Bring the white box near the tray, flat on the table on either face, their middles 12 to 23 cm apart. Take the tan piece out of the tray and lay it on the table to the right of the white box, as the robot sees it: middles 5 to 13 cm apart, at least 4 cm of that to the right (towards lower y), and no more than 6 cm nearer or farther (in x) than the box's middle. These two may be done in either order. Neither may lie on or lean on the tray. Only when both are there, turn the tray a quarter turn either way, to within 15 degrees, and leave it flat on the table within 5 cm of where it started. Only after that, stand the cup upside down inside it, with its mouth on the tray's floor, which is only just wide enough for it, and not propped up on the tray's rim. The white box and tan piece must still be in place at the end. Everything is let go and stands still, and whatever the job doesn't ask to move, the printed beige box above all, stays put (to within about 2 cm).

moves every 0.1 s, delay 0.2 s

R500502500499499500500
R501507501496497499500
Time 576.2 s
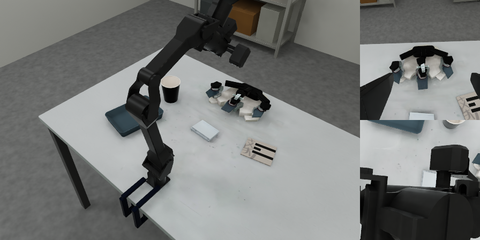C544 R537631463549566557572506431086

R501516503492494499500
R502524505489492498500
R502531505486489497500
R501537505483486497500
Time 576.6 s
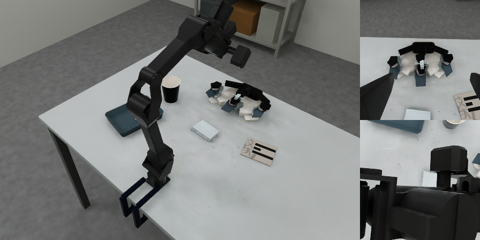C544 R538636464546570554577499436086

R499542505481483497500
R498547504479480498500
R496550502478478498500
R494551499478476499500
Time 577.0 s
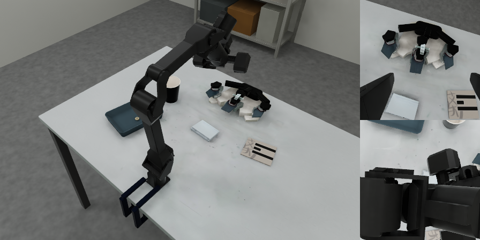C544 R538652466537582545589482459086

R491552497479474500500
R490552495480473501500
R487552492480473501500
R486548491481473502500
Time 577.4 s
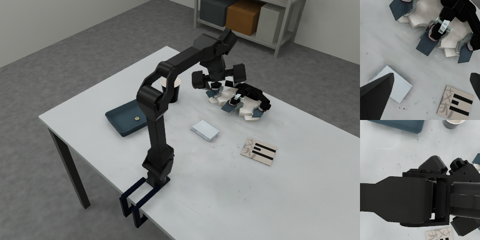C544 R535672465523593530597476499086

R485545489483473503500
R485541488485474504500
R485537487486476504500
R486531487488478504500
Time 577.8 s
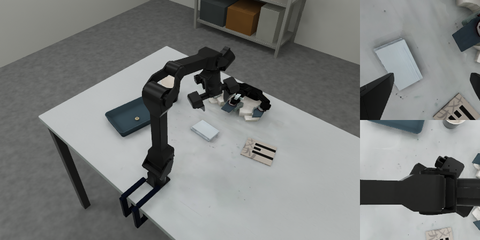C544 R530690461511598514590485540086

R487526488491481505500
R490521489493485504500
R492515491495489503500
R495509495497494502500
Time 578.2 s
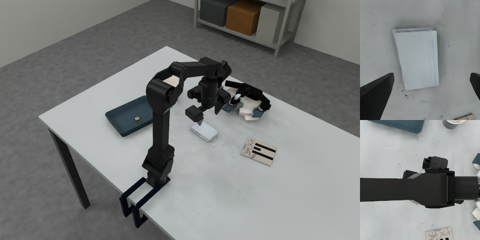C544 R526700457502600502577497564086

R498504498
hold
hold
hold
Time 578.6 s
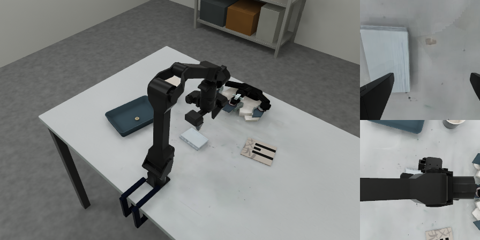C544 R525703456500600500573500568086

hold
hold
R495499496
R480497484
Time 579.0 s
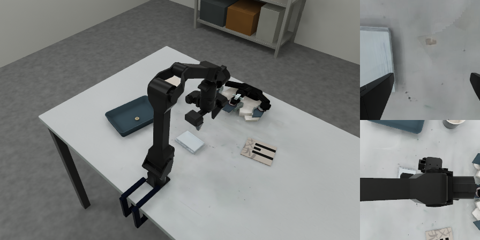C544 R525703456500600500573500568086

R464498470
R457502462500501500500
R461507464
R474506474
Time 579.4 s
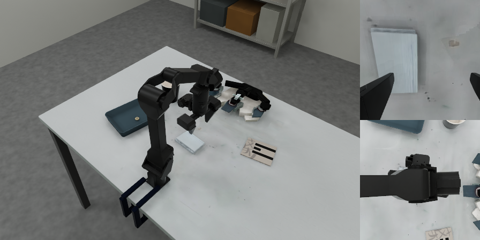C544 R513702446500600500574500568086

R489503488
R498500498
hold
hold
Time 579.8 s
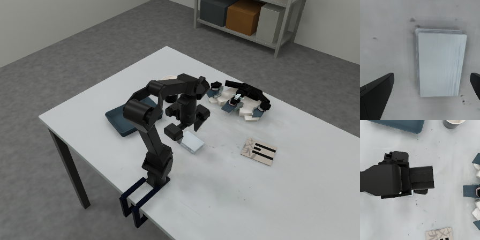C544 R506704440500600500574500567086

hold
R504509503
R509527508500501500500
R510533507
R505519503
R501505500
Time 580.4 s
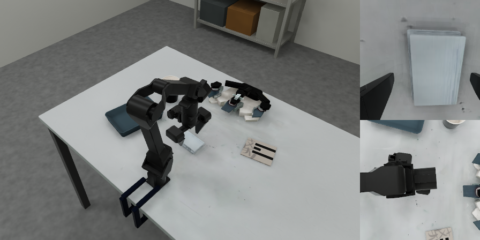C544 R509712442501600501575499566086

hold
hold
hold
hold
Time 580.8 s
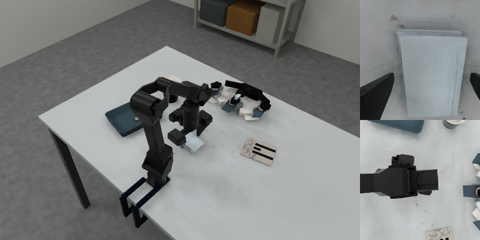C544 R509713442500600500575500566086

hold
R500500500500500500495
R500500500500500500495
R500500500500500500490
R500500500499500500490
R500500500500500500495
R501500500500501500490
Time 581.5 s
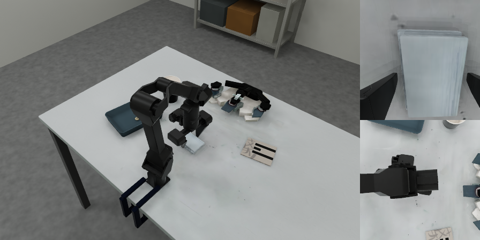C544 R509713442500600500575500567066

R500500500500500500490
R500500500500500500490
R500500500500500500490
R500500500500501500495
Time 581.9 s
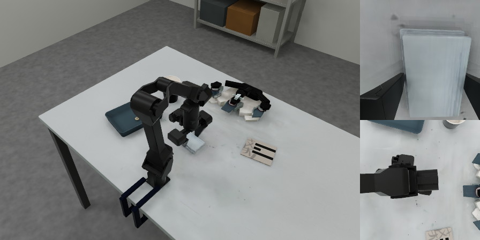C544 R509713442500600499575500567062

R500500500500500500490
R500500500500500500495
R500500500500500500495
R500496500500500500495
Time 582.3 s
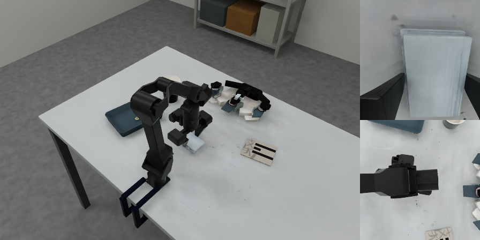C544 R509713442500600499575500566061

R500493500500500500505
R501490500
R500488501
R500489501
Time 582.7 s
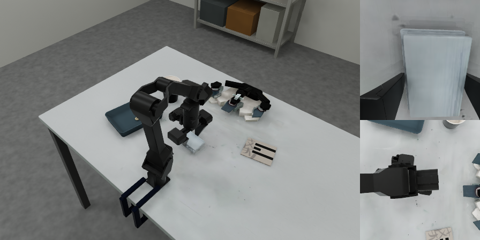C544 R509711442500600499575500566061

R500491501
R501495500
R501498500
hold
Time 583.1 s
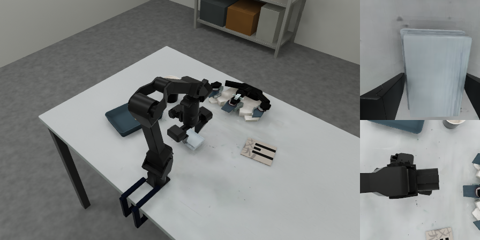C544 R509708442500600499574500567061

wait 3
R500499501
R499499505500504500500
R498499509500508501500
R497499513501511501500
R496500516501513501500
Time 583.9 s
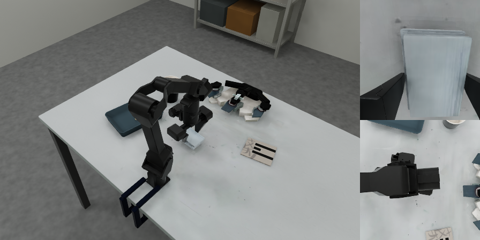C544 R509707443500600499578500563061

R495500519500516500500
R494500522500518500500
R492501523500518501500
R490502524501519501500
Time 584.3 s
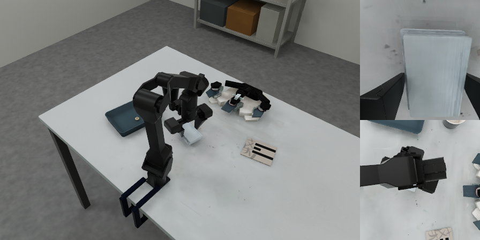C544 R506707451500600499589501545061

R489501523501519501500
R488502522500518501500
R489502521500517501500
R489502519501515501500
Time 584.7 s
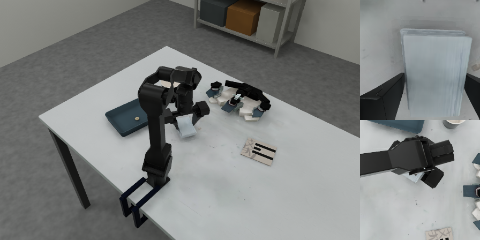C544 R502708459499600499598501521061

R491502515501513500500
R493502511500509500500
R496501507500505500500
R498500503
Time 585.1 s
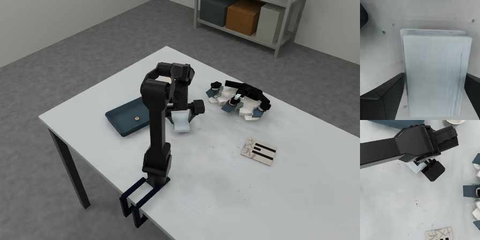C544 R498709466499600500600501503061

hold
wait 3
R500503500
R501507500
R500509500
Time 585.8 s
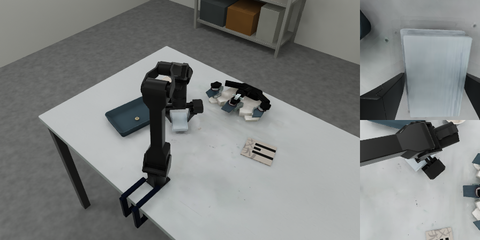C544 R498709466499600500600501502061

R500509500
R500505500500500500517
R500503499499500500517
R500501499499500500510
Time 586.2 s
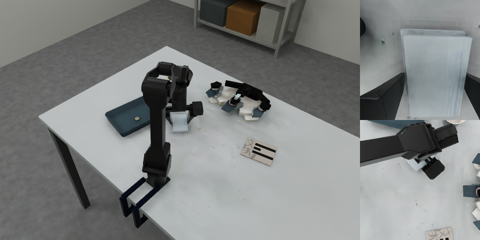C544 R498713467499600500600501502067

hold
hold
hold
hold
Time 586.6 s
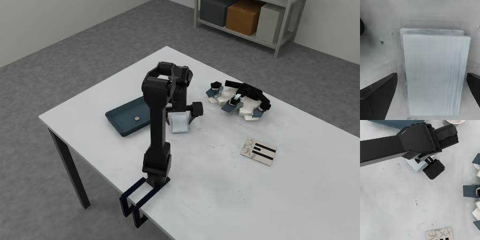C544 R498713466499600499600501502078

R500496500
R500492500
R499487500
R500485499
R500491500
R500491500
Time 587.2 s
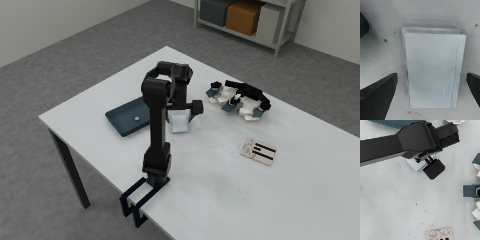C544 R498708466499600499600502502078

R500488499
R500490500
R500493499500500500460
R500491500501500500460
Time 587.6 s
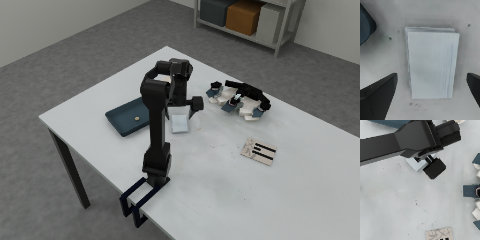C544 R498705466498600499600502502078

R500493500501500500471
R500497500500500500493
R500500500500500500507
hold
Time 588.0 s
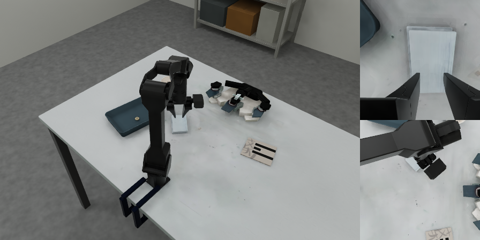C544 R498702466499600500600501502036

hold
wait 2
R496500502500498500500
R484499508500493500500
R466497515500486500500
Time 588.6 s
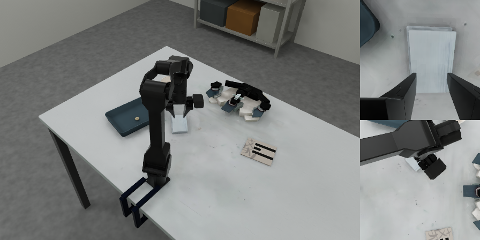C544 R497702466499600500600501502034

R451497519500481500500
R440497518500477500500
R434497514500475500500
R433497507500475500500
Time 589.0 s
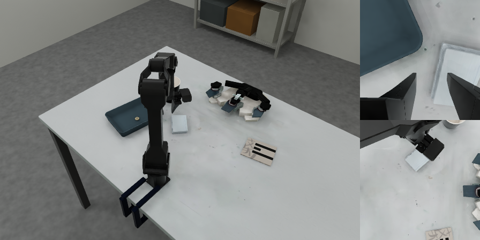C544 R480701473499600500596501527034

R438497502500478500500
R450498498500483500500
R469498498500490500500
R488500498500496500500
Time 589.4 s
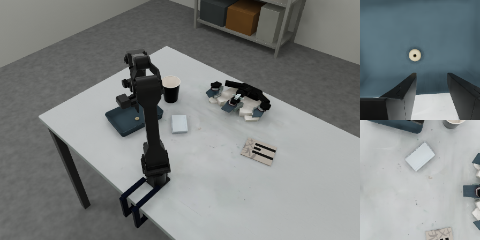C544 R456700474499600499584501555034

R498500500
hold
hold
hold
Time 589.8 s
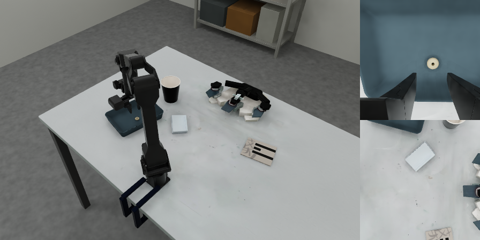C544 R453701473499600499582501558034

R501510501
R503531503500502500500
R504537502
R502522501
R500505501
hold
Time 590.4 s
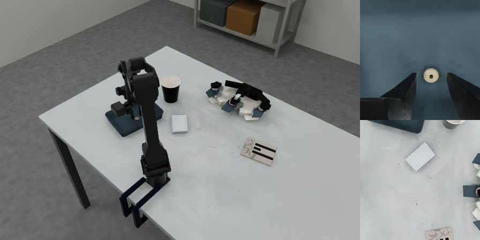C544 R454711474499600499583501556034

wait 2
R500501500
R500502500
R499503499
R500503499
